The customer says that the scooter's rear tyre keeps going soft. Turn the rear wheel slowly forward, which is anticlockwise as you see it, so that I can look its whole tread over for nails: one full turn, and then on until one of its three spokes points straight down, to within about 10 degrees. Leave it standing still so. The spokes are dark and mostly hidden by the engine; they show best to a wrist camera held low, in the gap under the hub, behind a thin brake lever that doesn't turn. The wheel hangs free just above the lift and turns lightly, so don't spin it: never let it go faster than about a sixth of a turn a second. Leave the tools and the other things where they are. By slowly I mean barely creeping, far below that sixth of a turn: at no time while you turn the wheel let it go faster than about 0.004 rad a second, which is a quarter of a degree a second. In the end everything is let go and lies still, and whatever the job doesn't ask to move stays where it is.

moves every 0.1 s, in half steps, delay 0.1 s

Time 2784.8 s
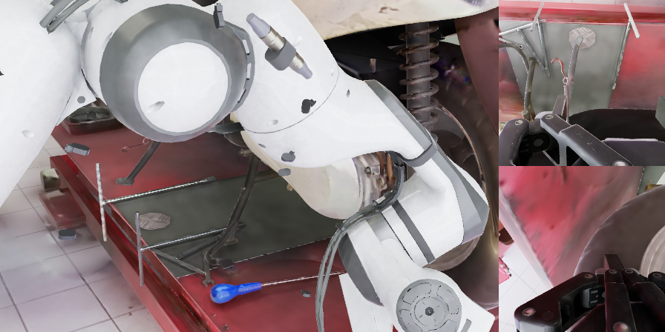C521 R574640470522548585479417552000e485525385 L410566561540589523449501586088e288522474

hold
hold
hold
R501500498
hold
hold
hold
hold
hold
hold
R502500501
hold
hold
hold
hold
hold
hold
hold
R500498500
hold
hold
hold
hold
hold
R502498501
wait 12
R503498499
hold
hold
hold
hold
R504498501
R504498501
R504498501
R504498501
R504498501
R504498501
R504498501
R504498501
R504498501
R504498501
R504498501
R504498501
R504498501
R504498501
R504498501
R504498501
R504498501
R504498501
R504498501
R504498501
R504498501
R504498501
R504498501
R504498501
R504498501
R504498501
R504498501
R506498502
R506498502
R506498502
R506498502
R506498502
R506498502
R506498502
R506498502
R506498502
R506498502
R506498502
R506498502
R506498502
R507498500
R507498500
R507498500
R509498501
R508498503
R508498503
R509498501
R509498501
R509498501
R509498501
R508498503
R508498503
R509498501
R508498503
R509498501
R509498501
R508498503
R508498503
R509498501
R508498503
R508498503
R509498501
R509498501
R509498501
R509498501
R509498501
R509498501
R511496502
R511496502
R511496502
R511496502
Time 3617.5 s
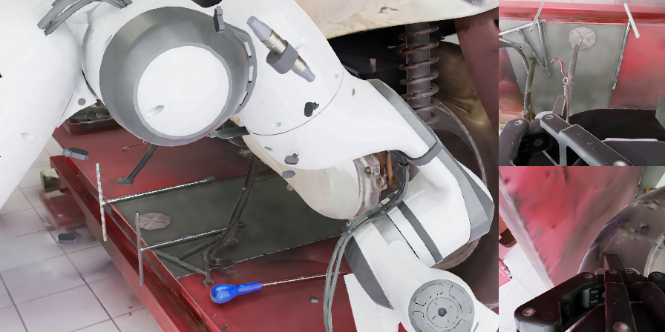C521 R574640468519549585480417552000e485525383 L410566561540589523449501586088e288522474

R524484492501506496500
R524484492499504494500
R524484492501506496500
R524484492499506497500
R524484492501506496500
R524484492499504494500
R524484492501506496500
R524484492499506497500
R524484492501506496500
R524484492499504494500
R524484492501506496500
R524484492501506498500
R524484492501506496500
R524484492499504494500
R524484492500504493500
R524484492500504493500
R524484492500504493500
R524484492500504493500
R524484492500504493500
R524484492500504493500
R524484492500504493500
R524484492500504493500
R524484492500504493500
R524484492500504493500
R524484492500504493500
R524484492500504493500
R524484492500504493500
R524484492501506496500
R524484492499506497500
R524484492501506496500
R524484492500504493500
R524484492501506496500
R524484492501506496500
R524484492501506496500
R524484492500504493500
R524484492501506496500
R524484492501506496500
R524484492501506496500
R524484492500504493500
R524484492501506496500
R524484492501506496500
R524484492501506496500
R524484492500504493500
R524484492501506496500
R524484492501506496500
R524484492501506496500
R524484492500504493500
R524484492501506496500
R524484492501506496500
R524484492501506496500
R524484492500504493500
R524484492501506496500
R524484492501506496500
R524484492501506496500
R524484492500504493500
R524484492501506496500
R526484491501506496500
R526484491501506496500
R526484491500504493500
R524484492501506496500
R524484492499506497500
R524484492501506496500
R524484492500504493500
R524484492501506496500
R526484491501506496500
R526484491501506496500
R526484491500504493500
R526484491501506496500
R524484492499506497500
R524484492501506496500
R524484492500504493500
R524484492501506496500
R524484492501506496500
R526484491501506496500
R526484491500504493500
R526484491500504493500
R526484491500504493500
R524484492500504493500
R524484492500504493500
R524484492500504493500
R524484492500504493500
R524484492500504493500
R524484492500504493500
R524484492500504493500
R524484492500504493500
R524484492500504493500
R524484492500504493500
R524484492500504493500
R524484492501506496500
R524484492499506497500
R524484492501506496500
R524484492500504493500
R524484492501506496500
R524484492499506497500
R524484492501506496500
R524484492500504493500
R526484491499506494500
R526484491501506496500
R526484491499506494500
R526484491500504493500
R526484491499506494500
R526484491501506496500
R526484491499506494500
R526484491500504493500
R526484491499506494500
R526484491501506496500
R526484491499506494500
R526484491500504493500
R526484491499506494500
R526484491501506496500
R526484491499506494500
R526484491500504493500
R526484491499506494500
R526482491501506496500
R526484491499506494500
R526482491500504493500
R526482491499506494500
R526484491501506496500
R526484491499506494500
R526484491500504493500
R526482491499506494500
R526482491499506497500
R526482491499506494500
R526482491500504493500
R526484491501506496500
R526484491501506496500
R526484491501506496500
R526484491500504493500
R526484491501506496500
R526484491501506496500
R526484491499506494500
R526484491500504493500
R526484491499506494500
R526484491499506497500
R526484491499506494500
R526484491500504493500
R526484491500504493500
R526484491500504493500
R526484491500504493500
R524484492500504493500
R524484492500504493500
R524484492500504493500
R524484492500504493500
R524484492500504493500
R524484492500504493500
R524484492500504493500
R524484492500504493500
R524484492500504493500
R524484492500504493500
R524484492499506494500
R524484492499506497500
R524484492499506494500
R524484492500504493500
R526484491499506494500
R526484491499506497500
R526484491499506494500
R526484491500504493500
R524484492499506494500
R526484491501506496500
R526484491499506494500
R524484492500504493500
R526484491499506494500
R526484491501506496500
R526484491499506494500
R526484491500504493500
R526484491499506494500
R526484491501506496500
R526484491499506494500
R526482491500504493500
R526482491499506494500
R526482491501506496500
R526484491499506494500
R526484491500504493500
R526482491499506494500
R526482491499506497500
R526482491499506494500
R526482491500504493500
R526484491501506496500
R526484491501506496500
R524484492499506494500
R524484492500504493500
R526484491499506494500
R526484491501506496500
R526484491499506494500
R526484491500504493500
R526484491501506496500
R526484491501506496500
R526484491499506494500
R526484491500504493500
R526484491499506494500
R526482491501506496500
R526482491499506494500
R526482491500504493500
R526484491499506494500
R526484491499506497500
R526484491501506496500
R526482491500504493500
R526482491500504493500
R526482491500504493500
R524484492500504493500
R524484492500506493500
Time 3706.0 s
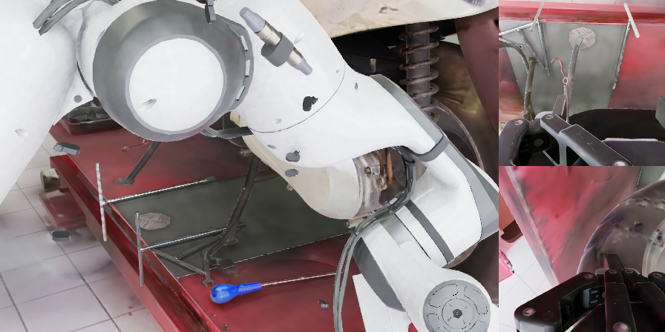C521 R576638465518549585479417552000e485525382 L410566561540589523449501586088e288522474

R527482485501506496500
R527482485501508496500
R526482486501506496500
R526482486500506493500
R526482486501506496500
R525482485501508496500
R525482485501506496500
R525482485500506493500
R525482485501506496500
R525482485501508496500
R525482485501506496500
R525482485500506493500
R525482485501506496500
R525482485501508496500
R525482485501506496500
R525482485500506493500
R525482485501506496500
R525482485501508496500
R525482485501506496500
R525482485500506493500
R525482485501506496500
R526482484501508496500
R525482485501508496500
R525482485500506493500
R525482485501508496500
R526482484501508496500
R526482484501508496500
R525482485500506493500
R525482485501506496500
R525482485501508496500
R525482485501506496500
R525482485500506493500
R525482485501506496500
R526482484501508496500
R526482484501506496500
R526482484500506493500
R525482485501506496500
R525482485502508497500
R525482485501508496500
R525482485500506493500
R525482485501508496500
R525482485499508497500
R525482485501508496500
R525482485500506493500
R525482485500506493500
R525482485500506493500
R525482485500506493500
R525482485500506493500
R525482485500506493500
R525482485500506493500
R525482485500506493500
R525482485500506493500
R525482485500506493500
R525482485500506493500
R525482485500506493500
R525482485500506493500
R525482485500506493500
R525482485501506496500
R525482485501508496500
R525482485501506496500
R525482485500506493500
R525482485501506496500
R525482485501508496500
R525482485501506496500
R525482485500506493500
R525482485501506496500
R525482485501508496500
R525482485501506496500
R525482485500506493500
R525482485501508496500
R525482485502508497500
R525482485501508496500
R525482485500506493500
R525482485501508496500
R525482485501508496500
R525482485501508496500
R525482485500506493500
R525482485501508496500
R525482485501508496500
R525482485501508496500
R525482485500506493500
R525482485501508496500
R525482485501508496500
R525482485501508496500
R525482485500506493500
R525482485501508496500
R525482485501508496500
R526482484501508496500
R526482484500506493500
R526482484501508496500
R525482485501508496500
R525482485501506496500
R525482485500506493500
R525482485501506496500
R525482485501508498500
R525482485501506496500
R525482485500506493500
R525482485501506496500
R525482485501508496500
R525482485501506496500
R525482485500506493500
R525482485501506496500
R525482485501508496500
R525482485501506496500
R525482485500506493500
R525482485500506493500
R525482485500506493500
R525482485500506493500
R525482485500506493500
R525482485500506493500
R525482485500506493500
R525482485500506493500
R525482485500506493500
R525482485500506493500
R525482485500506493500
R525482485500506493500
R525482485500506493500
R525482485500506493500
R525482485501506496500
R525482485501508496500
R525482485501506496500
R525482485500506493500
R525482485501506496500
R525482485501508496500
R525482485501506496500
R525482485500506493500
R525480485501506496500
R525480485501508496500
R525480485501506496500
R525482485500506493500
R525482485501506496500
R525482485502508497500
R525482485501506496500
R525482485500506493500
R525482485501506496500
R525482485502508497500
R525482485501506496500
R525482485500506493500
R525482485501506496500
R525482485499508497500
R525482485501506496500
R525482485500506493500
R523482487501506496500
R523482487501508496500
R523482487501506496500
R525482485500506493500
R525482485501506496500
R525482485501508496500
R525482485501506496500
R525482485500506493500
R525482485501506496500
R525482485501508496500
R525482485501506496500
R525482485500506493500
R525482485501506496500
R525482485502508497500
R525482485501506496500
R525482485500506493500
R523482487501506496500
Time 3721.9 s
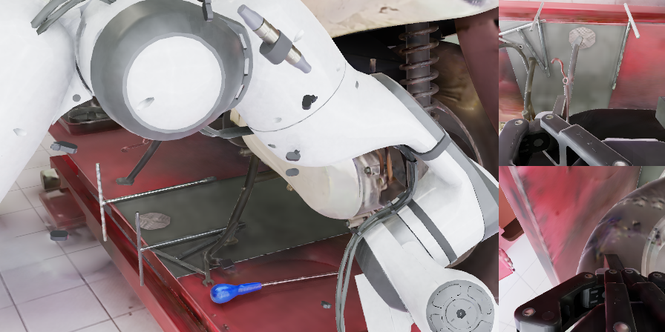C521 R577637463518549585479417552000e485524382 L410566561540589523449501586088e288522474

R523482487499508497500
R523482487501508496500
R523482487500506493500
R523482487501506496500
R525482485499508497500
R525482485501506496500
R523482487500506493500
R523482487500506493500
R523482487500506493500
R523482487500506493500
R523482487500506493500
R523482487500506493500
R523482487500506493500
R523482487500506493500
R523482487500506493500
R523482487500506493500
R523482487500506493500
R523482487500506493500
R523482487500506493500
R523482487500506493500
R523482487501506496500
R523482487501508496500
R523482487501506496500
R523482487500506493500
R523482487501506496500
R523482487501508496500
R523482487501506496500
R525482485500506493500
R525482485501506496500
R525482485501508496500
R525482485501506496500
R525482485500506493500
R525482485501506496500
R525482485501508496500
R525482485501506496500
R525482485500506493500
R525482485501506496500
R525482485501508496500
R525482485501506496500
R525482485500506493500
R525482485501506496500
R525482485501508496500
R525482485501508496500
R525482485500506493500
R525482485501508496500
R525482485501508496500
R525482485501508496500
R525482485500506493500
R525482485501508496500
R525482485501508496500
R525482485501508496500
R525482485500506493500
R525482485501508496500
R525482485501508496500
R525480485501508496500
R525480485500506493500
R525480485501508496500
R525480485502508497500
R525482485501506496500
R525482485500506493500
R525482485501506496500
R523482487499508497500
R523482487501506496500
R525482485500506493500
R525482485501506496500
R525482485499508497500
R525482485501506496500
R523482487500506493500
R523482487500506493500
R523482487500506493500
R523482487500506493500
R523482487500506493500
R523482487500506493500
R523482487500506493500
R523482487500506493500
R523482487500506493500
R523482487500506493500
R523482487500506493500
R523482487500506493500
R523482487500506493500
R523482487500506493500
R523482487501506496500
R523482487501508496500
R523482487501506496500
R523482487500506493500
R525482485501506496500
R525482485501508496500
R525482485501506496500
R525480485500506493500
R525480485501506496500
R525482485502508497500
R523482487501506496500
R523482487500506493500
R523482487501508496500
R523482487499508497500
R523482487501508496500
R523482487500506493500
R523482487501506496500
R523482487501508496500
R523482487501506496500
R523482487500506493500
R523482487501506496500
R523482487501508496500
R523482487501506496500
R523482487500506493500
R523482487501506496500
R523482487501508496500
R523480487501506496500
R523480487500506493500
R523480487501506496500
R525482485501508496500
R523480487501506496500
R523480487500506493500
R523480487501506496500
R523480487501508496500
R523480487501506496500
R523480487500506493500
R523480487501506496500
R523480487501508496500
R523480487501506496500
R525480485500506493500
R523480487501506496500
R523480487501508498500
R523480487501508496500
R523480487500506493500
R523480487501506496500
R523480487501508496500
R523480487501506496500
R523480487500506493500
R523480487500506493500
R523480487500506493500
R523480487500506493500
R523480487500506493500
R523480487500506493500
R523480487500506493500
R523480487500506493500
R523480487500506493500
R523480487500506493500
R523480487500506493500
R523480487500506493500
R523480487500506493500
R523480487500506493500
R523480487501506496500
R523480487501508496500
R523480487501506496500
R523480487500506493500
R523480487501506496500
R523480487501508496500
R523480487501506496500
R523480487500506493500
R523480487501506496500
R525480485501508496500
R525480485501506496500
R523480487500506493500
R523480487501506496500
R523480487502508497500
R523480487501506496500
R523480487500506493500
R523480487501506496500
R523480487502508497500
R523480487501506496500
R523480487500506493500
R523480487501506496500
R523480487502508497500
R523480487501506496500
R523480487500506493500
R523480487501506496500
R523480487502508497500
R523480487501506496500
R523480487500506493500
R523480487501506496500
R523480487502508497500
R523480487501506496500
R523480487500506493500
R523480487501506496500
R523480487502508497500
R523480487501506496500
R523480487500506493500
R523480487501508496500
R523480487502508497500
R523480487501508496500
R523480487500506493500
R523480487501508496500
R523480487502508497500
R525480485501508496500
R525480485500506493500
R525480485501508496500
R525480485502508497500
R523480487501506496500
R523480487500506493500
R523480487500506493500
R523480487500506493500
R523480487500506493500
R523480487500506493500
R523480487500506493500
R523480487500506493500
R523480487500506493500
R523480487500506493500
R523480487500506493500
R523480487500506493500
R523480487500506493500
R523480487500506493500
R523480487500506493500
R523480487501508496500
R523480487502508497500
R523480487501506496500
R523480487500506493500
R523480487501506496500
R523480487502508497500
R523480487501508496500
R523480487500506493500
R523480487501508496500
R523480487502508497500
R523480487501508496500
R523480487500506493500
R523480487501508496500
R523480487502508497500
R523480487501508496500
R523480487500506493500
R523480487501508496500
R523480487502508497500
R525480485501508496500
R523480487500506493500
R525480485501508496500
R525480485502508497500
R525480485501508496500
R523480487500506493500
R523480487501506496500
R523480487501508498500
R523480487501506496500
R523480487500506493500
R523480487501506496500
R523480487501508496500
R523480487501506496500
R523480487500506493500
R523480487501506496500
R523480487501508496500
R523480487501506496500
R523480487500506493500
R523480487501506496500
R523480487502508497500
R523480487501506496500
R523480487500506493500
R523480487501506496500
R523480487502508497500
R523480487501506496500
R523480487500506493500
R523480487501506496500
R523480487502508497500
R523480487501506496500
R523480487500506493500
R523480487500506493500
R523480487500506493500
R523480487500506493500
R523480487500506493500
R523480487500506493500
R523480487500506493500
R523480487500506493500
R523480487500506493500
R523480487500506493500
R523480487500506493500
R523480487500506493500
R523480487500506493500
R523480487500506493500
R523480487501506496500
R523480487502508497500
R523480487501506496500
R523480487500506493500
R523480487501506496500
R523480487502508497500
R523480487501506496500
R523480487500506493500
R523480487501506496500
R523480487502508497500
R523480487501506496500
R523480487500506493500
R523480487501506496500
R523480487502508497500
R523480487501506496500
R523480487502506494500
R523480487501506496500
R523480487502508497500
R523480487501506496500
R523480487500506493500
R523480487501506496500
R523480487502508497500
R523480487501506496500
R523480487502506494500
R523480487501506496500
R523480487502508497500
R523480487501506496500
R523480487502506494500
R523480487501508496500
R523480487502508497500
R523480487501508496500
R523480487502506494500
R523480487501508496500
R523480487502508497500
R523480487501508496500
R523480487502506494500
R523480487501508496500
R523480487502508497500
R523480487501508496500
R523480487500506493500
R523480487501508496500
R523480487502508497500
R523480487501508496500
R523480487500506493500
R525480485501508496500
R525480485502508497500
R525480485501508496500
R523480487500506493500
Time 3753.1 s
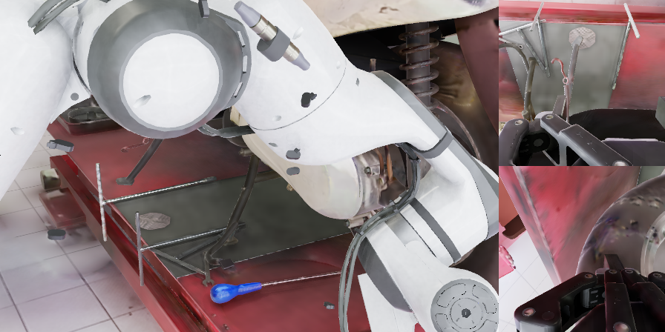C521 R577636462518549585479417552000e485524381 L410566561540589523449501586088e288522474

R523480487500506493500
R523480487500506493500
R523480487500506493500
R523480487500506493500
R523480487500506493500
R523480487500506493500
R523480487500506493500
R523480487500506493500
R523480487500506493500
R523480487500506493500
R523480487500506493500
R523480487500506493500
R523480487500506493500
R523480487501506496500
R523480487501508498500
R523480487501506496500
R523480487500506493500
R523480487501506496500
R523480487501508496500
R523480487501506496500
R523480487500506493500
R523480487501506496500
R523480487502508497500
R523480487501506496500
R523480487500506493500
R523480487501506496500
R523480487502508497500
R523480487501506496500
R523480487500506493500
R523480487501506496500
R523480487502508497500
R523480487501506496500
R523480487500506493500
R523480487501506496500
R523480487502508497500
R523480487501506496500
R523480487500506493500
R523480487501506496500
R523480487502508497500
R523480487501506496500
R523480487500506493500
R523480487501506496500
R523480487502508497500
R523480487501506496500
R523480487500506493500
R523480487501506496500
R523480487502508497500
R523480487501506496500
R523480487500506493500
R523480487501506496500
R523480487502508497500
R523480487501506496500
R523480487502506494500
R523480487501506496500
R523480487502508497500
R523480487501506496500
R523480487502506494500
R523480487501508496500
R523480487502508497500
R523480487501508496500
R523480487502506494500
R523480487500506493500
R523480487502506494500
R523480487500506493500
R523480487500506493500
R523480487500506493500
R523480487500506493500
R523480487500506493500
R523480487500506493500
R523480487500506493500
R523480487500506493500
R523480487500506493500
R523480487500506493500
R523480487500506493500
R523480487501508496500
R523480487501508498500
R523480487501508496500
R523480487500506493500
R523480487501506496500
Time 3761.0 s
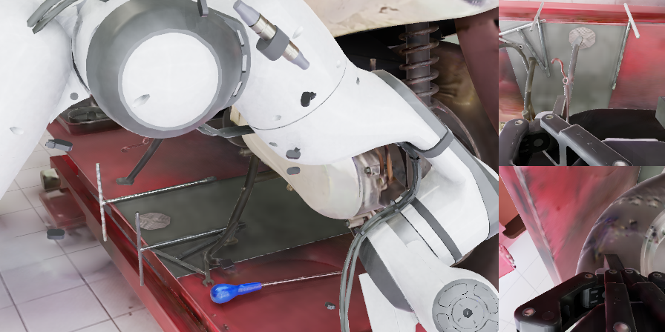C521 R578635462518549585479417552000e485524381 L410566561540589523449501586088e288522474

R523480487501508496500
R523480487501506496500
R523480487500506493500
R523480487501506496500
R523480487501508496500
R523480487501506496500
R523480487500506493500
R523480487501506496500
R523480487502508497500
R523480487501506496500
R523480487500506493500
R523480487501506496500
R523480487502508497500
R523480487501506496500
R523480487500506493500
R523480487501506496500
R523480487502508497500
R523480487501506496500
R523480487500506493500
R523480487501506496500
R523480487502508497500
R523480487501506496500
R523480487500506493500
R523480487501506496500
R523480487502508497500
R523480487501506496500
R523480487500506493500
R523480487501506496500
R523480487502508497500
R523480487501506496500
R523480487500506493500
R523480487501506496500
R523480487502508497500
R523480487501508496500
R523480487502506494500
R523480487501508496500
R523480487502508497500
R523480487501508496500
R523480487500506493500
R523480487501508496500
R523480487502508497500
R523480487501508496500
R523480487500506493500
R523480487500506493500
R523480487500506493500
R523480487500506493500
R523480487500506493500
R523480487500506493500
R523480487500506493500
R523480487502506494500
R523480487500506493500
R523480487500506493500
R523480487500506493500
R523480487500506493500
R523480487500506493500
R523480487500506493500
R523480487501508496500
R523480487502508497500
R523480487501508496500
R523480487500506493500
R523480487501508496500
R523480487502508497500
R523480487501508496500
R523480487500506493500
R523480487501508496500
R523480487502508497500
R523480487501508496500
R523480487500506493500
R523480487501508496500
R523480487502508497500
R523480487501508496500
R523480487500506493500
R523480487501508496500
R523480487502508497500
R523480487501508496500
R523480487500506493500
R523480487501508496500
R523480487502508497500
R523478487501508496500
R523478487500506493500
R523478487501508496500
R523480487502508497500
R523480487501506496500
R523480487502506494500
R523480487501506496500
R523480487501508498500
R523480487501506496500
R523480487500506493500
R523480487501506496500
R523480487502508497500
R523480487501506496500
R523480487500506493500
R523480487501506496500
R523480487502508497500
R523480487501506496500
R523480487500506493500
R523480487501506496500
R523480487502508497500
R523480487501506496500
R523480487500506493500
R523480487501506496500
R523480487502508497500
R523480487501506496500
R523480487500506493500
R523480487500506493500
R522480489500506493500
R522480489500506493500
R522480489500506493500
R522480489500506493500
R522480489500506493500
R522480489500506493500
R522480489500506493500
R522480489500506493500
R522480489500506493500
R522480489500506493500
R522480489500506493500
R522480489500506493500
R523480487501506496500
R523480487502508497500
R523480487501506496500
R522480489500506493500
R522480489501506496500
R523480487502508497500
R523480487501506496500
R522480489500506493500
R522480489501506496500
R523480487502508497500
R523480487501506496500
R523480487502506494500
R523480487501506496500
R522480489502508497500
R522480489501506496500
R522480489500506493500
R522480489501506496500
R523480487502508497500
R523480487501506496500
R523480487500506493500
R523480487501506496500
R522480489502508497500
R522480489501506496500
R522480489502506494500
R522480489501506496500
R523480487502508497500
R523480487501506496500
R523480487502506494500
R523480487501506496500
R523480487501508498500
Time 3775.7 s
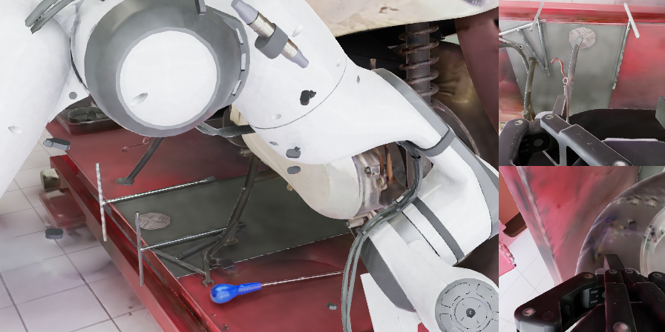C521 R578635461518549585479417552000e484523381 L410566561540589523449501586088e288522474

R522480489501508496500
R522480489500506493500
R522480489501506496500
R523480487501508496500
R523480487501506496500
R522480489500506493500
R523480487501506496500
R523480487501508496500
R522480489501506496500
R522480489500506493500
R523480487501506496500
R523480487502508497500
R523480487501506496500
R522480489500506493500
R523480487501506496500
R523480487502508497500
R523480487501506496500
R522480489500506493500
R522480489500506493500
R522480489500506493500
R522480489500506493500
R522480489500506493500
R522480489500506493500
R522480489500506493500
R522480489500506493500
R522480489500506493500
R522480489500506493500
R522480489500506493500
R522480489500506493500
R522480489500506493500
R522480489500506493500
R522480489501506496500
R522480489502508497500
R522480489501506496500
R522480489500506493500
R522480489501506496500
R523480487502508497500
R523480487501506496500
R523480487500506493500
R523480487501506496500
R523480487502508497500
R522480489501506496500
R522480489500506493500
R522480489501506496500
R523480487502508497500
R522480489501506496500
R522480489500506493500
R523480487501506496500
R523480487502508497500
R523480487501506496500
R522480489500506493500
R522480489501506496500
R523480487502508497500
R523480487501506496500
R522480489500506493500
R522480489501506496500
R522480489502508497500
R522480489501506496500
R522480489500506493500
R523480487501506496500
R523480487502508497500
R523480487501506496500
R523480487500506493500
R523480487501506496500
R522480489502508497500
R522480489501508496500
R522480489500506493500
R522480489501508496500
R523480487502508497500
R523480487501508496500
R523480487500506493500
R523480487501508496500
R523480487502508497500
R523480487501508496500
R523480487500506493500
R523480487501508496500
R523480487502508497500
R523480487501508496500
R523480487500506493500
R523480487500506493500
R523480487500506493500
R523480487500506493500
R523480487500506493500
R523480487500506493500
R523480487500506493500
R523480487500506493500
R523480487500506493500
R523480487500506493500
R523480487500506493500
R523480487500506493500
R523480487500506493500
R523480487500506493500
R523480487501508496500
R523480487502508497500
R523480487501508496500
R523480487500506493500
R523480487501508496500
R523480487502508497500
R523480487501508496500
R523478487500506493500
R523478487501508496500
R523478487502508497500
R523480487501506496500
R523480487500506493500
R523480487501506496500
R523480487501508498500
R523480487501506496500
R522480489500506493500
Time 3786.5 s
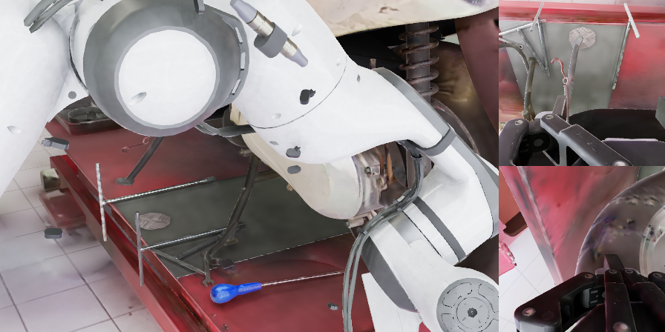C521 R578635461518549585479417552000e484523381 L410566561540589523449501586088e288522474

R522480489501506496500
R522480489502508497500
R522480489501506496500
R522480489500506493500
R522480489501506496500
R523480487502508497500
R523480487501506496500
R523480487500506493500
R523480487501506496500
R522480489502508497500
R522480489501506496500
R522480489500506493500
R522480489501506496500
R523480487502508497500
R523480487501506496500
R523480487500506493500
R523480487501506496500
R522480489502508497500
R522480489501506496500
R522480489500506493500
R522480489501506496500
R523480487502508497500
R522480489501506496500
R522480489500506493500
R523480487501506496500
R523480487502508497500
R523480487501506496500
R522480489500506493500
R522480489501506496500
R523480487502508497500
R523480487501506496500
R522480489500506493500
R522480489500506493500
R522480489500506493500
R522480489500506493500
R522480489500506493500
R522480489500506493500
R522480489500506493500
R522480489500506493500
R522480489500506493500
R522480489500506493500
R522480489500506493500
R522480489500506493500
R522480489500506493500
R522480489500506493500
R522480489501506496500
R522480489502508497500
R522480489501506496500
R522480489500506493500
R523480487501506496500
R523480487502508497500
R523480487501506496500
R522480489500506493500
R522480489501506496500
R522480489502508497500
R522480489501506496500
R522480489500506493500
R522480489501506496500
R523480487502508497500
R523480487501506496500
R523480487500506493500
R523480487501506496500
R522480489502508497500
R522480489501508496500
R522480489502506494500
R522480489501508496500
R523480487502508497500
R523480487501508496500
R522478489502506494500
R523480487501508496500
R523480487502508497500
R523478487501508496500
R523478487502506494500
R523478487501508496500
R523478487502508497500
R523480487501508496500
R522480489502506494500
R522480489501506496500
R523480487501508498500
R522480489501506496500
R522480489500506493500
R523480487501506496500
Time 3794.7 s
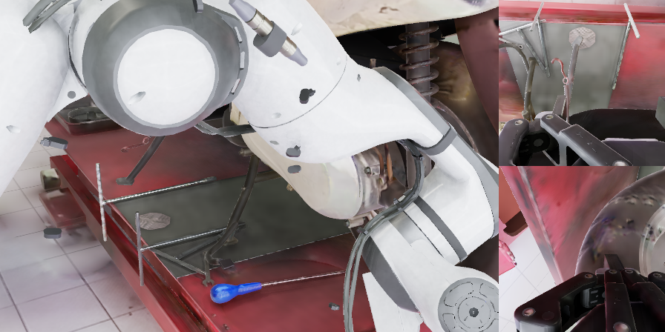C521 R579634460518549585479417552000e484523381 L410566561540589523449501586088e288522474

R523480487501508496500
R523480487501506496500
R522480489500506493500
R522480489501506496500
R523480487502508497500
R523480487501506496500
R523478487500506493500
R522480489501506496500
R522480489502508497500
R522480489501506496500
R522480489500506493500
R522480489500506493500
R522480489500506493500
R522480489500506493500
R522480489500506493500
R522480489500506493500
R522480489500506493500
R522480489500506493500
R522480489500506493500
R522480489500506493500
R522480489500506493500
R522480489500506493500
R522480489500506493500
R522480489500506493500
R522480489501506496500
R522480489502508497500
R522480489501506496500
R522480489500506493500
R522480489501506496500
R522480489502508497500
R522480489501506496500
R522478489500506493500
R523478487501506496500
R523478487502508497500
R522480489501506496500
R522480489502506494500
R522480489501506496500
R522480489502508497500
R522480489501506496500
R522480489502506494500
R522480489501506496500
R522480489502508497500
R522480489501506496500
R522480489502506494500
R522480489501506496500
R522480489502508497500
R522478489501506496500
R522478489502506494500
R522478489501506496500
R522480489502508497500
R522478489501506496500
R522478489502506494500
R522478489501506496500
R523478487502508497500
R522478489501506496500
R522480489502506494500
R522480489501506496500
R522478489502508497500
R522478489501506496500
R522480489502506494500
R522478489501506496500
R522478489502508497500
R522478489501506496500
R522478489502506494500
R522478489501506496500
R522480489502508497500
R522478489501506496500
R522478489502506494500
R522478489501508496500
R522478489502508497500
R522478489501508496500
R522478489502506494500
R522478489502506494500
R522478489502506494500
R522478489502506494500
R522478489502506494500
R522478489502506494500
R522478489502506494500
R522478489502506494500
R522478489502506494500
R522478489502506494500
R522478489502506494500
R522478489502506494500
R522478489502506494500
R522478489502506494500
R522478489501508496500
R523478487502508497500
R523478487501508496500
R523478487502506494500
R523478487501508496500
R522478489502508497500
R522478489501506496500
R522478489502506494500
R522478489501506496500
R522478489501508498500
R522478489501506496500
R522480489502506494500
R522480489501506496500
R522480489502508497500
R522480489501506496500
R522480489502506494500
R522480489501506496500
R522478489502508497500
R522478489501506496500
R522480489502506494500
R522480489501506496500
R522480489502508497500
R522480489501506496500
R522478489502506494500
R522478489501506496500
R522478489502508497500
R522478489501506496500
R522478489502506494500
R522478489501506496500
R522478489502508497500
R522478489501506496500
R522478489502506494500
R522478489501506496500
R522478489502508497500
R522478489501506496500
R522478489502506494500
R522478489501506496500
R522478489502508497500
R522478489501506496500
R522478489502506494500
R522478489501506496500
R522478489502508497500
R522478489501506496500
R522478489502506494500
R522478489501506496500
R522478489502508497500
R522478489501506496500
R522478489502506494500
R522478489502506494500
R522478489502506494500
R522478489502506494500
R522478489502506494500
R522478489502506494500
R522478489502506494500
R522478489502506494500
R522478489502506494500
R522478489502506494500
R522478489502506494500
R522478489502506494500
R522478489502506494500
R522478489502506494500
R522478489501506496500
R522478489502508497500
R522478489501506496500
R522478489502506494500
R522478489501506496500
R522478489502508497500
R522478489501506496500
R522478489502506494500
R522478489501508496500
R522478489502508497500
R522478489501508496500
R522478489502506494500
R522478489501508496500
R522478489502508497500
R522478489501508496500
R522478489502506494500
R522478489501508496500
R522478489502508497500
R522478489501508496500
R522478489502506494500
R523478487501508496500
R523478487502508497500
R523478487501508496500
R522478489502506494500
R522478489501506496500
R522478489502508497500
R522478489501506496500
R522478489502506494500
R522478489502506497500
R522478489502508497500
R522478489502508497500
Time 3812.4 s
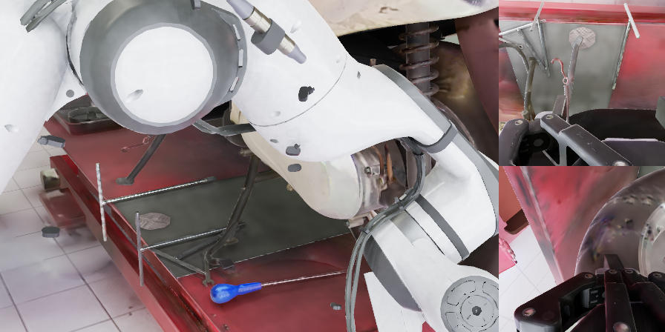C521 R579634460518549585479417552000e484523380 L410566561540589523449501586088e288522474

R522478489502506494500
R522478489501506496500
R522478489502508497500
R522478489501508496500
R522478489502506494500
R522478489501508496500
R522478489502508497500
R522478489501508496500
R522478489502506494500
R522478489501508496500
R522478489502508497500
R522478489501508496500
R522478489502506494500
R522478489501508496500
R522478489502508497500
R522478489501508496500
R522478489502506494500
R522478489502506494500
R522478489502506494500
R522478489502506494500
R522478489502506494500
R522478489502506494500
R522478489502506494500
R522478489502506494500
R522478489502506494500
R522478489502506494500
R522478489502506494500
R522478489502506494500
R522478489502506494500
R522478489502506494500
R522478489501508496500
R523478487502508497500
R523478487501508496500
R523478487502506494500
R522478489501506496500
R522478489502508497500
R522478489501506496500
R522478489502506494500
R522478489501508496500
R522478489501508498500
R522478489501508496500
R522478489502506494500
R522478489501506496500
R522478489502508497500
R522478489501506496500
R522478489502506494500
R522478489501506496500
R522478489502508497500
R522478489501506496500
R522478489502506494500
R522478489501506496500
R522478489502508497500
R522478489501506496500
R522478489502506494500
R522478489501506496500
R522478489502508497500
R522478489501506496500
R522478489502506494500
R522478489501506496500
R522478489502508497500
R522478489501506496500
R522478489502506494500
R522478489501506496500
R522478489502508497500
R522478489501506496500
R522478489502506494500
R522478489501506496500
R522478489502508497500
R522478489502506497500
R522478489502506494500
R522478489502506497500
R522478489502508497500
R522480489501506496500
R522480489502506494500
R522480489501506496500
R522480489502508497500
R522480489501506496500
R522480489502506494500
R522480489502506494500
R522480489502506494500
R522480489502506494500
R522480489502506494500
R522480489502506494500
R522480489502506494500
R522480489502506494500
R522480489502506494500
R522480489502506494500
R522480489502506494500
R522480489502506494500
R522480489502506494500
R522480489502506494500
R522480489501506496500
R522480489502508497500
R522480489501506496500
R522478489502506494500
R522478489501506496500
R522478489502508497500
R522478489501506496500
R522478489502506494500
R522478489501506496500
R522478489502508497500
R522480489501506496500
R522480489502506494500
R522480489501506496500
R522478489502508497500
R522478489501506496500
R522478489502506494500
R522478489501506496500
R522478489502508497500
R522478489501506496500
R522478489502506494500
R522478489501506496500
R522478489502508497500
R522478489502508497500
R522478489502506494500
R522478489502508497500
R522478489502508497500
R522478489502508497500
R522478489502506494500
R522478489501506496500
R522478489502508497500
R522478489502506497500
R522478489502506494500
R522478489502506497500
R522480489502508497500
R522480489501506496500
R522480489502506494500
R522480489501506496500
R522480489501508498500
R522480489501506496500
R522480489502506494500
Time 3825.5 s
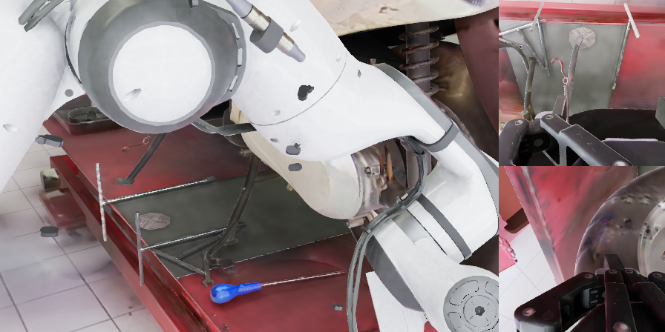C521 R579633459518549585479417552000e484522380 L410566561540589523449501586088e288522474

R522480489501506496500
R522480489502508497500
R522480489501506496500
R522480489502506494500
R522480489501506496500
R522478489502508497500
R522480489501506496500
R522480489502506494500
R522480489502506494500
R522478489502506494500
R522478489502506494500
R522480489502506494500
R522480489502506494500
R522480489502506494500
R522480489502506494500
R522480489502506494500
R522480489502506494500
R522480489502506494500
R522480489502506494500
R522480489502506494500
R522480489502506494500
R522480489501506496500
R522480489502508497500
R522478489501506496500
R522478489502506494500
R522478489501506496500
R522480489502508497500
R522478489501506496500
R522478489502506494500
R522478489501506496500
R522480489502508497500
R522478489501506496500
R522478489502506494500
R522478489501506496500
R522480489502508497500
R522480489501506496500
R522480489502506494500
R522480489501506496500
R522478489502508497500
R522478489501506496500
R522478489502506494500
R522478489501506496500
R522478489502508497500
R522478489501506496500
R522478489502506494500
R522480489501506496500
R522480489502508497500
R522480489501506496500
R522478489502506494500
R522478489501506496500
R522478489502508497500
R522478489501506496500
R522478489502506494500
R522478489501506496500
R522480489502508497500
R522478489501506496500
R522478489502506494500
R522478489501506496500
R522480489502508497500
R522480489501508496500
R522480489502506494500
R522480489502508497500
R522478489502508497500
R522478489502508497500
R522478489502506494500
R522478489501506496500
R522478489502508497500
R522478489501506496500
R522478489502506494500
R522478489502506494500
R522480489502506494500
R522480489502506494500
R522480489502506494500
R522480489502506494500
R522480489502506494500
R522480489502506494500
R522480489502506494500
R522480489502506494500
R522480489502506494500
R522480489502506494500
R522480489502506494500
R522480489502506494500
R522480489502508497500
R522480489502508497500
R522478489502508497500
R522478489502506494500
R522478489502508497500
R522478489502508497500
R522478489502508497500
R522478489502506494500
R522478489501506496500
R522478489502508497500
R522478489502508497500
R522478489502506494500
R522478489502506497500
R522478489502508497500
R522478489501506496500
R522480489502506494500
R522480489501506496500
R522480489502508497500
R522480489501506496500
R522480489502506494500
R522480489501508496500
R522478489502508497500
R522478489501508496500
R522478489502506494500
R522478489501508496500
R522478489502508497500
R522478489501508496500
R522478489502506494500
R522478489501508496500
R522478489502508497500
R522478489501506496500
R522478489502506494500
R522478489501508496500
R522478489502508497500
R522478489501508496500
R522478489502506494500
R522478489501508496500
R522478489502508497500
R522478489501508496500
R522478489502506494500
R522478489501508496500
R522478489502508497500
R522478489501508496500
R522478489502506494500
R522478489501508496500
R522478489502508497500
R522478489501508496500
R522478489502506494500
R522478489502506494500
R522478489502506494500
R522478489502506494500
R522478489502506494500
R522478489502506494500
R522478489502506494500
R522478489502506494500
R522478489502506494500
R522478489502506494500
R522478489502506494500
R522478489502506494500
R522478489502506494500
R522478489502506494500
R522478489501508496500
R522478489501508498500
R522478489501508496500
R522478489502506494500
R522478489501506496500
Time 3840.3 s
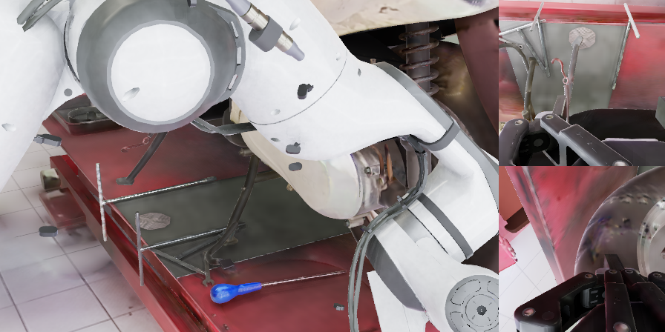C521 R580633458518549585479417552000e484522380 L410566561540589523449501586088e288522474

R522478489502508497500
R522478489501506496500
R522478489502506494500
R522478489501506496500
R522478489502508497500
R522478489501506496500
R522478489502506494500
R522478489501506496500
R522478489502508497500
R522478489501506496500
R522478489502506494500
R522478489501506496500
R522478489502508497500
R522478489501506496500
R522478489502506494500
R522478489501506496500
R522478489502508497500
R522478489501506496500
R522478489502506494500
R522478489501506496500
R522478489502508497500
R522478489501506496500
R522478489502506494500
R522480489501506496500
R522480489502508497500
R522480489501506496500
R522478489502506494500
R522478489501506496500
R522480489502508497500
R522478489501506496500
R522478489502506494500
R522478489502506497500
R522480489502508497500
R522480489501506496500
R521480490502506494500
R521480490501506496500
R521480490502508497500
R522480489501506496500
R522480489502506494500
R522480489501506496500
R522480489502508497500
R522480489501506496500
R522480489502506494500
R522480489502506494500
R522480489502506494500
R522480489502506494500
R522480489502506494500
R522480489502506494500
R522480489502506494500
R522480489502506494500
R522480489502506494500
R522480489502506494500
R522480489502506494500
R522480489502506494500
R522480489502506494500
R522480489502506494500
R522480489501506496500
R522480489502508497500
R522480489501506496500
R522480489502506494500
R522480489501506496500
R522480489502508497500
R522480489501506496500
R522478489502506494500
R522478489501506496500
R522478489502508497500
R522478489501508496500
R522478489502506494500
R522478489501508496500
R522478489502508497500
R522478489501508496500
R522478489502506494500
R522478489501508496500
R522478489502508497500
R522478489501508496500
R522478489502506494500
R522478489501508496500
R522478489502508497500
R522478489501508496500
R522478489502506494500
R522478489501508496500
R522478489502508497500
R522478489501508496500
R522478489502506494500
R522478489501508496500
R522478489502508497500
R522478489501506496500
R522478489502506494500
R522478489501506496500
R522478489502508497500
R522478489501508496500
R522478489502506494500
R522478489502508497500
R522478489502508497500
R522478489502508497500
R522478489502506494500
R522478489501506496500
R522478489502508497500
R522478489501508496500
R522478489502506494500
R522478489502508497500
R522478489502508497500
R522478489502508497500
R522478489502506494500
R522478489502506494500
R522478489502506494500
R522478489502506494500
R522478489502506494500
R522478489502506494500
R522478489502506494500
R522478489502506494500
R522478489502506494500
R522478489502506494500
R522478489502506494500
R522478489502506494500
R522478489502506494500
R522478489502506494500
R522478489501506496500
R522478489502508497500
R522478489501506496500
R522478489502506494500
R522478489501508496500
R522478489502508497500
R522478489501508496500
R522478489502506494500
R522478489501508496500
R522478489502508497500
R522478489501508496500
R522478489502506494500
R522478489501508496500
R522478489502508497500
R522478489501508496500
R522478489502506494500
R522478489501508496500
R522478489502508497500
R522478489501508496500
R522478489502506494500
R522478489501508496500
R522478489502508497500
R522478489501508496500
R522478489502506494500
R522478489501508496500
R522478489502508497500
R522478489501508496500
R522478489502506494500
R522478489501506496500
R522478489502508497500
R522478489501508496500
R522478489502506494500
R522478489501508496500
R522478489502508497500
R522478489501508496500
R522478489502506494500
R522478489501508496500
R522478489502508497500
R522478489501508496500
R522478489502506494500
R522478489501508496500
R522478489502508497500
R522478489501508496500
R522478489502506494500
R523478487501508496500
R523478487502508497500
R522478489501506496500
R522478489502506494500
R522478489502506494500
R522478489502506494500
R522478489502506494500
R522478489502506494500
R522478489502506494500
R522478489502506494500
R522478489502506494500
R522478489502506494500
R522478489502506494500
R522478489502506494500
R522478489502506494500
R522478489502506494500
R522478489502506494500
R522478489501508496500
R522478489501508498500
R522478489501508496500
R522478489502506494500
R522478489501506496500
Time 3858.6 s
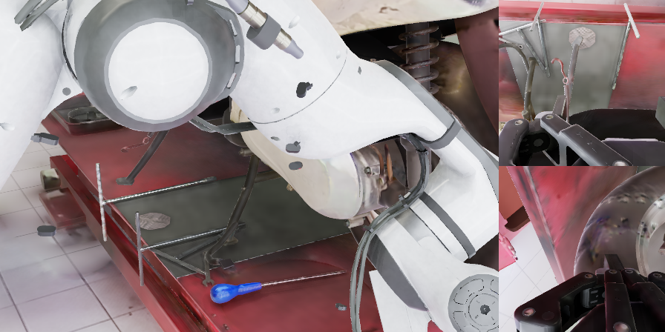C521 R580632458518549585479417552000e484522379 L410566561540589523449501586088e288522474

R522478489502508497500
R522478489501506496500
R522478489502506494500
R522478489501506496500
R522478489502508497500
R522478489501506496500
R522478489502506494500
R522478489501506496500
R522478489502508497500
R522478489501506496500
R522478489502506494500
R522478489501506496500
R522478489502508497500
R522478489501506496500
R522478489502506494500
R522478489501506496500
R521478490502508497500
R521478490501506496500
R521480490502506494500
R521478490501506496500
R521478490502508497500
R521478490501506496500
R522478489502506494500
R522478489501506496500
R521478490502508497500
R521478490501506496500
R521478490502506494500
R521478490501506496500
R521478490502508497500
R522478489501506496500
R522478489502506494500
R521478490501506496500
R521480490502508497500
R521478490502506497500
R521478490502506494500
R521478490502506497500
R521478490502508497500
R521478490501506496500
R521478490502506494500
R521478490501506496500
R521478490502508497500
R521478490501506496500
R521478490502506494500
R521478490502506494500
R521478490502506494500
R521478490502506494500
R521478490502506494500
R521478490502506494500
R521478490502506494500
R521478490502506494500
R521478490502506494500
R521478490502506494500
R521478490502506494500
R521478490502506494500
R521478490502506494500
R521478490502506494500
R521478490501508496500
R521478490502508497500
R521478490502508497500
R522478489502506494500
R522478489501506496500
R521478490502508497500
R521478490501506496500
R521478490502506494500
R521478490502508497500
R521478490502508497500
R522478489502508497500
R522478489502506494500
R522478489501506496500
R522478489502508497500
R522478489502506497500
R521478490502506494500
R521478490501506496500
R521480490502508497500
R521480490501506496500
R521480490502506494500
R521478490501506496500
R523478491502508497500
R521478490501506496500
R521478490502506494500
R521478490501506496500
R521478490502508497500
R521478490501506496500
R521478490502506494500
R521478490501506496500
R521478490502508497500
R521478490501508496500
R521478490502506494500
R521478490501508496500
R522478489502508497500
R521478490501508496500
R521478490502506494500
R522478489501506496500
R522478489502508497500
R522478489501508496500
R521478490502506494500
R521478490501508496500
R522478489502508497500
R522478489501508496500
R522478489502506494500
R522478489501508496500
R522478489502508497500
R522478489501508496500
R522478489502506494500
R522478489502506494500
R522478489502506494500
R522478489502506494500
R522478489502506494500
R522478489502506494500
R521478490502506494500
R521478490502506494500
R521478490502506494500
R521478490502506494500
R521478490502506494500
R521478490502506494500
R521478490502506494500
R521478490502506494500
R521478490501508496500
R521478490501508498500
R521478490501508496500
R522478489502506494500
R522478489501506496500
R522478489502508497500
R522478489501506496500
R521478490502506494500
R521478490501506496500
R521478490502508497500
R521478490501506496500
R521478490502506494500
R521478490501506496500
R521478490502508497500
R521478490501506496500
R522478489502506494500
R521478490501506496500
R521478490502508497500
R522478489501506496500
R522478489502506494500
R521478490501506496500
R521478490502508497500
R521478490501506496500
R521478490502506494500
R521478490501506496500
R521478490502508497500
R521478490501506496500
R521478490502506494500
R522478489501506496500
R521478490502508497500
R521478490501506496500
R521478490502506494500
R521478490501506496500
R521478490502508497500
R521478490501506496500
R521478490502506494500
R521478490501506496500
R522478489502508497500
R522478489501506496500
R521478490502506494500
R521478490501506496500
R521478490502508497500
R521478490501506496500
R521478490502506494500
R522478489501506496500
R522478489502508497500
R522478489501506496500
R521478490502506494500
R521478490502506494500
R521478490502506494500
R521478490502506494500
R521478490502506494500
R521478490502506494500
R523478491502506494500
R521478490502506494500
R521478490502506494500
R521478490502506494500
R523478491502506494500
R521478490502506494500
R521478490502506494500
R521478490502506494500
R521478490502506497500
R521478490502508497500
R521478490501506496500
R521478490502506494500
R521478490501506496500
R521478490502508497500
R521478490501506496500
R521478490502506494500
R521478490501506496500
R521478490502508497500
R521478490502506497500
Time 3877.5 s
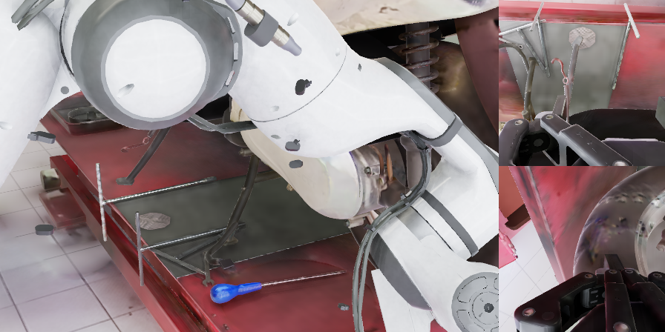C521 R581631457518549585479417552000e483521379 L410566561540589523449501586088e288522474

R521478490502506494500
R521478490502506497500
R521478490502508497500
R521478490501506496500
R521478490502506494500
R521478490501506496500
R523478491502508497500
R521478490501506496500
R521478490502506494500
R521478490501506496500
R521478490502508497500
R521478490501506496500
R521478490502506494500
R521478490501506496500
R521478490502508497500
R521478490501506496500
R521478490502506494500
R521478490502506497500
R521478490502508497500
R521478490502508497500
R521478490502506494500
R522478489501506496500
R522478489502508497500
R521478490501506496500
R521478490502506494500
R523478491501506496500
R521478490502508497500
R521478490501508496500
R523478491502506494500
R521478490502508497500
R522478489502508497500
R522478489502508497500
R521478490502506494500
R522478489501506496500
R522478489502508497500
R522478489501506496500
R521478490502506494500
R521478490502506494500
R521478490502506494500
R523478491502506494500
R521478490502506494500
R523478491502506494500
R523478491502506494500
R523478491502506494500
R521478490502506494500
R523478491502506494500
R521478490502506494500
R521478490502506494500
R521478490502506494500
R521478490502506494500
R523478491502508497500
R521478490502508497500
R523478491502508497500
R521478490502506494500
R521478490501506496500
R521478490502508497500
R521478490501506496500
R522478489502506494500
R521478490501506496500
R521478490502508497500
R521478490501506496500
R522478489502506494500
R521478490501506496500
R521478490502508497500
R521478490501506496500
R522478489502506494500
R522478489502506497500
R521478490502508497500
R523478491501506496500
R521478490502506494500
R523478491501506496500
R523478491502508497500
R523478491501506496500
R523478491502506494500
R523478491501506496500
R523478491502508497500
R523478491501508496500
R523478491502506494500
R523478491501506496500
R523478491502508497500
R521478490501506496500
R523478491502506494500
R521478490501506496500
R523478491502508497500
R523478491501506496500
R523478491502506494500
R521478490501506496500
R523478491502508497500
R521478490501506496500
R521478490502506494500
R521478490501506496500
R523478491502508497500
R523478491501506496500
R521478490502506494500
R521478490501506496500
R521478490502508497500
R521478490501506496500
R523478491502506494500
R521478490502506494500
R521478490502506494500
R523478491502506494500
R521478490502506494500
R521478490502506494500
R523478491502506494500
R523478491502506494500
R521478490502506494500
R523478491502506494500
R521478490502506494500
R521478490502506494500
R523478491502506494500
R521478490502506494500
R523478491501508496500
R521478490502508497500
R521478490501508496500
R521478490502506494500
R521478490501508496500
R521478490502508497500
R522478489501508496500
R522478489502506494500
R522478489501506496500
R522478489502508497500
R522478489501508496500
R521478490502506494500
R521478490502508497500
R521478490502508497500
R521478490502508497500
R522478489502506494500
R522478489501506496500
R522478489502508497500
R521478490501506496500
R523478491502506494500
R521478490502508497500
R523478491502508497500
R523478491502508497500
R521478490502506494500
R521478490501506496500
R521478490502508497500
R521478490501506496500
R521478490502506494500
R521478490501506496500
R522478489502508497500
R522478489501506496500
R521478490502506494500
R521478490501506496500
R521478490502508497500
R523478491502506497500
R521478490502506494500
R523478491502506497500
R523478491502508497500
R521478490501506496500
R521478490502506494500
R521478490501506496500
R522478489502508497500
R522478489501506496500
R521478490502506494500
R521478490501506496500
R521478490502508497500
R521478490502506497500
R521478490502506494500
R521478490502506494500
R523478491502506494500
R523478491502506494500
R523478491502506494500
R523478491502506494500
R523478491502506494500
R523478491502506494500
R523478491502506494500
R523478491502506494500
R523478491502506494500
R523478491502506494500
R521478490502506494500
R523478491502506494500
R521478490501506496500
R523478491502508497500
R521478490501506496500
R523478491502506494500
R523478491501506496500
R521478490502508497500
R521478490501506496500
R521478490502506494500
R521478490501506496500
R523478491502508497500
R523478491502506497500
R521478490502506494500
R523478491501506496500
R521478490502508497500
R521478490501506496500
R521478490502506494500
R521478490501506496500
R523478491502508497500
R521478490501506496500
R521478490502506494500
R521478490501506496500
R521478490502508497500
R521478490502506497500
R521478490502506494500
R523478491501506496500
R523478491502508497500
R521478490501506496500
R523478491502506494500
R521478490501506496500
R521478490502508497500
R521478490501506496500
R523478491502506494500
R521478490501506496500
R521478490502508497500
R521478490502506497500
R523478491502506494500
R521478490501506496500
R523478491502508497500
R521478490501506496500
R523478491502506494500
R523478491501506496500
R521478490502508497500
R523478491501506496500
R523478491502506494500
R521478490501506496500
R523478491502508497500
R523478491502506497500
R521478490502506494500
R521478490502506494500
R521478490502506494500
R521478490502506494500
R521478490502506494500
R523478491502506494500
R521478490502506494500
R521478490502506494500
R521478490502506494500
R523478491502506494500
R523478491502506494500
R521478490502506494500
R523478491502506494500
R523478491502506494500
R523478491501506496500
R523478491502508497500
R523478491501506496500
R521478490502506494500
R521478490501506496500
R523478491502508497500
R523478491501506496500
R521478490502506494500
R521478490501506496500
R523478491502508497500
R521478490501506496500
R521478490502506494500
R521478490501506496500
R521478490502508497500
R521478490502506497500
R523478491502506494500
R523478491501506496500
R523478491502508497500
R521478490501506496500
R523478491502506494500
R523478491501506496500
R521478490502508497500
R523478491501506496500
R523478491502506494500
R521478490501506496500
R521478490502508497500
R523478491502506497500
R523478491502506494500
R523478491501506496500
R521478490502508497500
R521478490501506496500
R523478491502506494500
R523478491501506496500
R521478490502508497500
R523478491502506497500
R521478490502506494500
R521478490501506496500
R521478490502508497500
R521478490501506496500
R523478491502506494500
R523478491501506496500
R521478490502508497500
R523478491501506496500
R523478491502506494500
R521478490502506497500
R521478490502508497500
R523478491502506497500
R523478491502506494500
R523478491502506494500
R523478491502506494500
R523478491502506494500
R523478491502506494500
R523478491502506494500
R523478491502506494500
R523478491502506494500
R523478491502506494500
R523478491502506494500
R523478491502506494500
R523478491502506494500
R523478491502506494500
R523478491502506494500
R523478491501506496500
R523478491502508497500
R523478491501506496500
R523478491502506494500
R523478491501506496500
R523478491502508497500
R523478491501506496500
R523478491502506494500
R523478491501506496500
R523478491502508497500
R523478491501506496500
R523478491502506494500
R523478491501506496500
R523478491502508497500
R523478491501506496500
R523478491502506494500
R523478491501506496500
R523478491502508497500
R523478491502506497500
R523478491502506494500
R523478491501506496500
